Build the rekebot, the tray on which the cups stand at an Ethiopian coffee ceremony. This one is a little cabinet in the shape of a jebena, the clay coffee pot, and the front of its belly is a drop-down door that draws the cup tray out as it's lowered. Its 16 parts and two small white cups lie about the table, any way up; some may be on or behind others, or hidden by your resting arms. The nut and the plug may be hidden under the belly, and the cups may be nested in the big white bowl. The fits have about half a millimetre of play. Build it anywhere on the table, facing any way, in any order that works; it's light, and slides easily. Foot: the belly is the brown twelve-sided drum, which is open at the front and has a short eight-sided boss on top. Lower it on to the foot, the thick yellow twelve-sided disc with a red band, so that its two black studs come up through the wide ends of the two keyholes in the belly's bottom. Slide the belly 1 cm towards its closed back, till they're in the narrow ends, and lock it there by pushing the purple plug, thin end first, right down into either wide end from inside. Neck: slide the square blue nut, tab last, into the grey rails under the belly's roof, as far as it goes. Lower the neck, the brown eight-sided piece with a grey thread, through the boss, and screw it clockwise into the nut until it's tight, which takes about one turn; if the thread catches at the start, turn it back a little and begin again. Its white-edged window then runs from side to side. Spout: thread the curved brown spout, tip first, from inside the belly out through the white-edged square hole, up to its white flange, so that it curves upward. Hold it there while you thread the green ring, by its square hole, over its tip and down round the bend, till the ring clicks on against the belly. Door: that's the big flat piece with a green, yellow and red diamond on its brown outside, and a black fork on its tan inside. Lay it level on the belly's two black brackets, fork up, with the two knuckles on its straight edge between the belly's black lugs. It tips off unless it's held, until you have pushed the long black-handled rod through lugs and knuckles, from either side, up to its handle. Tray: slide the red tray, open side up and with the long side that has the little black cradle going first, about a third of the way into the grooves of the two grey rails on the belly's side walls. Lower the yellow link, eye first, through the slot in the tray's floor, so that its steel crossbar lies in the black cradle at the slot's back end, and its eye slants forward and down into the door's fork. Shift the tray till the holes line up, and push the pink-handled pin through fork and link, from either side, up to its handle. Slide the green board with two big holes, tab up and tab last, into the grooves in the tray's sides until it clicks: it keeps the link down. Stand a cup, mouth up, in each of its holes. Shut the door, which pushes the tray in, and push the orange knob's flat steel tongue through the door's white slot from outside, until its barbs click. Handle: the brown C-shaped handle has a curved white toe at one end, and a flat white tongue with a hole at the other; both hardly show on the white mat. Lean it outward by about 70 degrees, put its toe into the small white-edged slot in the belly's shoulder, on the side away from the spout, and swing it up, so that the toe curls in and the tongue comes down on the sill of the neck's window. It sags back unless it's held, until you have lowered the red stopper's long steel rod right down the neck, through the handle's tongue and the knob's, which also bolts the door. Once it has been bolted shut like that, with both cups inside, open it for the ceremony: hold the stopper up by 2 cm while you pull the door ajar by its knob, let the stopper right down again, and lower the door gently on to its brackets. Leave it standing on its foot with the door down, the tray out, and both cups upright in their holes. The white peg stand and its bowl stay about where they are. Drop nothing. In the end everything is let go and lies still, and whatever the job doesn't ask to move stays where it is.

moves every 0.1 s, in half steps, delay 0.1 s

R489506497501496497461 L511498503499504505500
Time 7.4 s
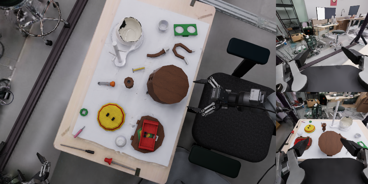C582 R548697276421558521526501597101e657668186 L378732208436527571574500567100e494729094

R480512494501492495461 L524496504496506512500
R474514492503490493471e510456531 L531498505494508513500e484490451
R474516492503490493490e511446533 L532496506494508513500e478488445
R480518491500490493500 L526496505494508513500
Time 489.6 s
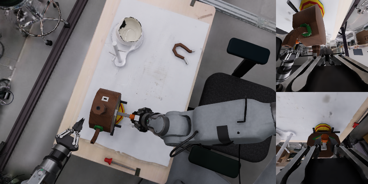C582 R493720254454588512476500403026e599599255 L447704252540547578411499546000e424624114

L480516521503502501500
L487510517
L492512514
L499514514500502500500
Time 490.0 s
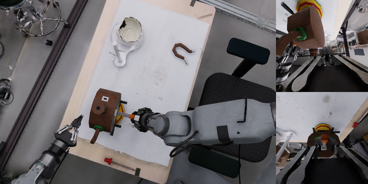C582 R493720254454588512476500403026e599599255 L445708255542546578412499548000e424627118

L501516513
L498514513
L500512512502502499500
L502512511
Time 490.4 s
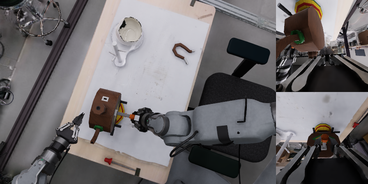C582 R493720254454588512476500403026e599599255 L445711257543547577413499549000e424630121

L498508508
L500506507
L501504509
L502506508
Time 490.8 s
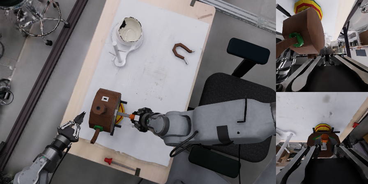C582 R493720254454588512476500403026e599599255 L446714259544547577413500549000e424632123

L501506506503502501500
L501506506
L499506505
L501504506
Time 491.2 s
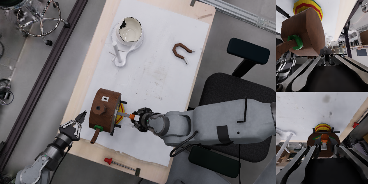C582 R493720254454588512476500403026e599599255 L446716259544546577414500550000e425633125

L501504506
L501504506
L499506505
L499506505
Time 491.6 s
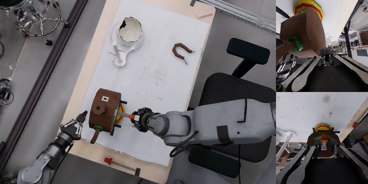C582 R493720254454588512476500403026e599599255 L447717260545546577414500551000e425634126

L501506506502502499500
L501506506
L499504505
L498498504
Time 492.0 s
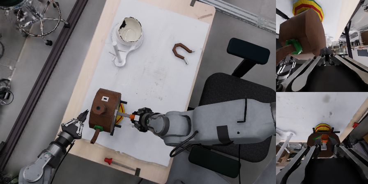C582 R493720254454588512476500403026e599599255 L448719261546546576414500551000e425636127

L499496503
L499496503
L499496503
L499496503
L499496503
L499496503
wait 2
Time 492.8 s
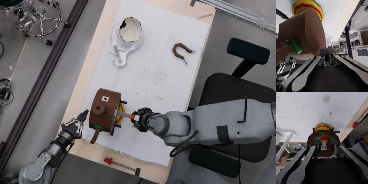C582 R493720254454588512476500403026e598599255 L448719261546545577414500551000e425636127

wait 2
R490500503 L506498499
R480498505498502501490 L512498497
R476498507 L518498496
R476500507 L516498495
R484500505 L510498497
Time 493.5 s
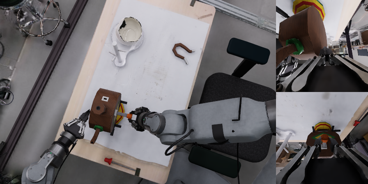C582 R490720255454588511475499403026e595598256 L450719261546545577414500551000e425635127

R484498505 L502498496
R483498506
R483498506
R484500505
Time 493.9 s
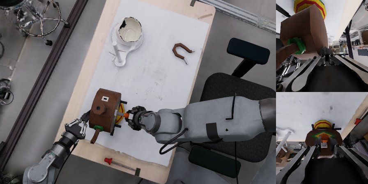C582 R487720256454588511475499403026e592598256 L451719261546545577414500551000e425635127

R486500504
R489498505
R489498505
R489498505
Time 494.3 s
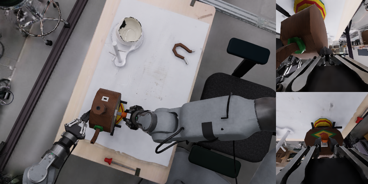C582 R484720257454588511475499403026e589597257 L451718261546545577414499551000e425635126

R489498505
R489498505
R489498505
R489498505
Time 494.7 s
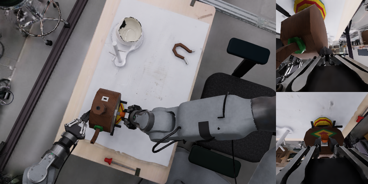C582 R482720257454588511475499403026e587597257 L451718261546545577414500551000e425635126

R489500505
R489498505
R490498503
R490498503
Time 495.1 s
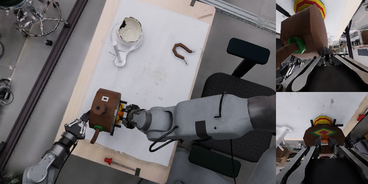C582 R481720258454588511475499403026e585597257 L451718261546545577414500551000e425635126

R489498505
R489498505
R492498502
R497500502
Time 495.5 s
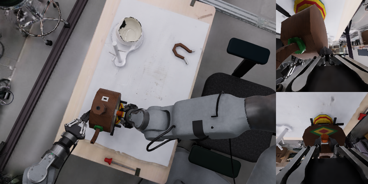C582 R479720258454588511475499403026e583597257 L451718261546545577414500551000e425635126

R497498502
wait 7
R498500501500500500514
R498498501500500500513
R498498501500500500510
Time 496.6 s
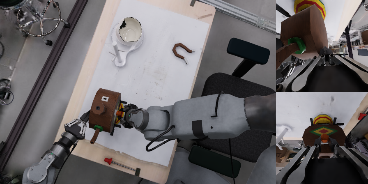C582 R479720258454588511475499403030e583597257 L451718261546545577414499551000e425635126

hold
hold
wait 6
R511498498 L492500491
R522494494 L484500482
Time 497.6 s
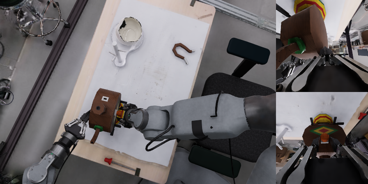C582 R479720258454588511475499403036e584597257 L451718260546545577414500551000e425635126

R526490493 L479500477
R526490493 L480498479
R520492495 L485498483
R520494495500500500491 L485494483
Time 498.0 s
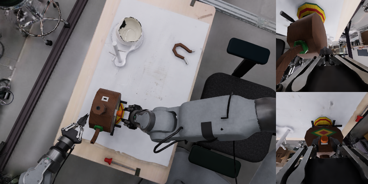C582 R484718257454588511475499403036e589596256 L447719256546545577414500551000e424634123

R523492495500500500491 L487490482
R523492495500500500493 L486488481
R518492496 L488490484
R517494497 L489490486
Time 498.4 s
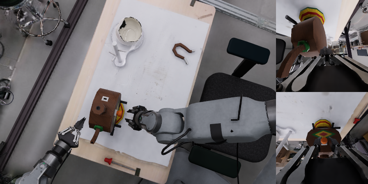C582 R488717256454588511475499403028e595597255 L445717252546545577414500551000e423633119

R514494496 L490492487
R512496497 L492492491
R506498499 L495494491500500500534
Re494488494 L495492491501500502534
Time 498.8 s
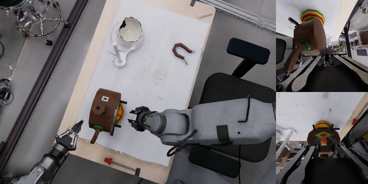C582 R491716255454588511475499403028e598597254 L443716250546545577414500551004e423632117

Re491486494 L492492491501498502526
L492492491500498500509
L493494492
L494496494
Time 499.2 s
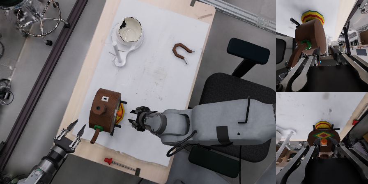C582 R491716255454588511475499403028e598595253 L442715248545546577414499551033e423631115

L496496493
L495494491
L493494492
L493494492
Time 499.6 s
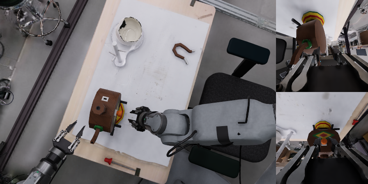C582 R491716255454588511475499403028e598595253 L441714247545545577414499551034e423631113

L495496491
L495496491
L496494493
L494494494
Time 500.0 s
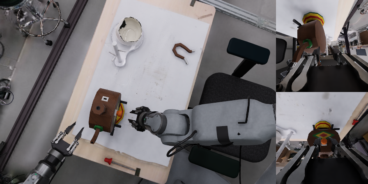C582 R491716255454588511475499403028e597595253 L441713245545545577414499551034e422630112

Re495492496 L495496496
Re495492496
hold
hold
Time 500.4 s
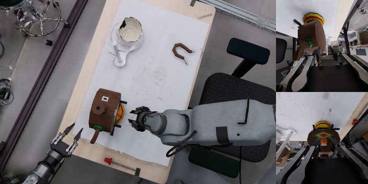C582 R491716255454588511475499403028e597595252 L440713245545545577414499551034e422630111

R498502508e499502503
R495510531498502501500e497508507
R493520565497504502500e494516513
R499532599496508500500e493524519
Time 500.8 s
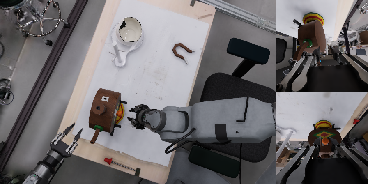C582 R490717259453588510475498403028e596596253 L440713244545545577414499551034e422630111

R514544627496510498500e492530521
R535556650497512495500e491536524
R562568664497512490500e492540526
R592576671497512488500e492542526
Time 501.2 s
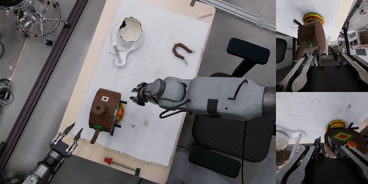C582 R493726283455589509471495404028e595601257 L440713244545545577414499551034e422630111

R623580671497514483500e493544523
R650578662496514479500e495544522
R666570645497514476500e498542520
R673560626499514475500e500540516
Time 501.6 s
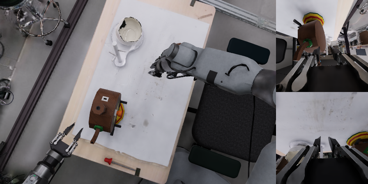C582 R518742313467594508464495407028e594610262 L440713244545545577414499551034e422630111

R666546603498512478500e501534513
R647532579497512480500e502528511
R617520558499510482500e502522508
R572510533500506488500e502514503
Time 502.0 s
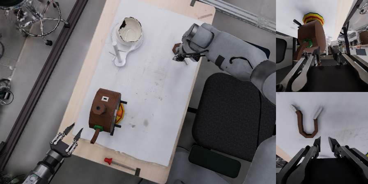C582 R549750331482598507457499410028e594616264 L440713244545545577414499551034e422630111

R530504515e501506502
R509502504
R505502501
R505502501
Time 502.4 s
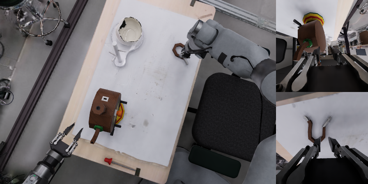C582 R555751334485599508456500410028e594617265 L440713244545545577414499551034e422630111

R505502501
R504502500
R503502501
hold
L502500496500506504500e501502502
L502500487498520515500e499502503
L494500478496532528500e500502504
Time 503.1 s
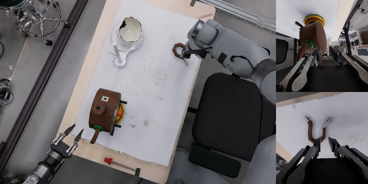C582 R555751334485599508456500410028e594617265 L441714243547548574416497555034e422630111

L477500474495534534500e501500506
L469504472493530530500e501500506
L471502483494518520500e500500504
L486496497498506508500e499500503
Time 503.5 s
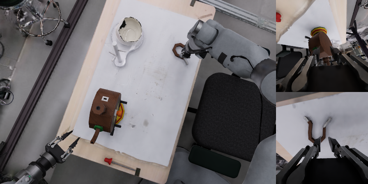C582 R555751334485599508456500410028e594617265 L436716236550563560433484573034e423630112

L499496503
L502498503
L502498503
L502498503
L502498503
L502498503
L502498503
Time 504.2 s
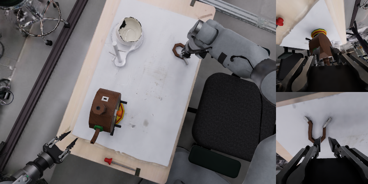C582 R555751334485599508456501410028e594617265 L435715236550564558435483574034e423630112

L511508498499504503500e500500504
L533530489495516510500e503496517
L563558473489532521500e506490534
L585580455484546528500e510484548
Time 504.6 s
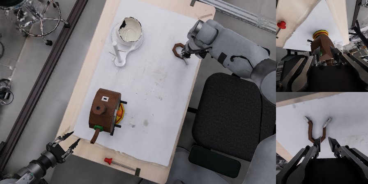C582 R555751334485599508456501410028e594617265 L439720234550569553442482579034e423629115

L591592438481556535500e517480558
L583598421481562538500e521478565
L571594412480566536500e523478565
L550586409480566536500e526480566
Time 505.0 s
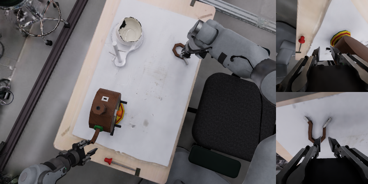C582 R555751334485599508456501410028e594617265 L455739221545586522484483597034e426625127

L531570413480562533500e527480561
L519554423484554528500e526480550
L509538441487542522500e520484537
L503520463493524511500e512490520
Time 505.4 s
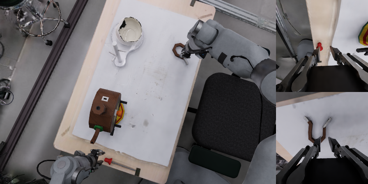C582 R555751334485599508456501410028e594617265 L460752205527596496528496596034e431622138

L500506484498510504500e504494507
L497502495
hold
hold
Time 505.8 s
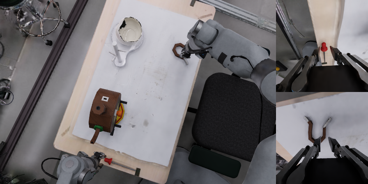C582 R555751334485599508456501410028e594618265 L460754202523597492536500593034e433621140

hold
R500504500502500503500 L502508496
R500510500503500505500 L504514495
R500512496501498506500 L508516493
R498510497501498506500e535520495 L506516494
R499510498501500506500e536522494 L504516495
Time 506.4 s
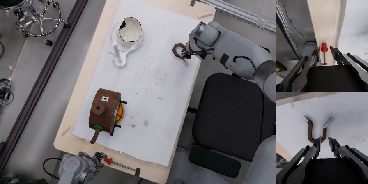C582 R556753335482598510456501410028e597619264 L461756202523597492536499593034e433622141

R492510498502500508500 L502514496
R491508501 L503512498e507498512
R493510497500500504500 L502512499e507498512
R495510499 L499510498
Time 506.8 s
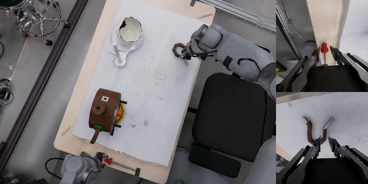C582 R555755334479597511456501410028e601622264 L462759201523597492536499593034e433623142

R499508498502500503500 L499508498
R498506501e513514499 L502508499
R496508498e507514500 L501508497
R493508500 L502508499
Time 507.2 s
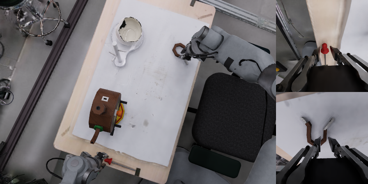C582 R555757334477597512456501410028e603624264 L462760201523597492536499593034e433623143

R497508502 L502510499
R497508502 L502510499
R495508503 L499510498
R495508503 L499508498
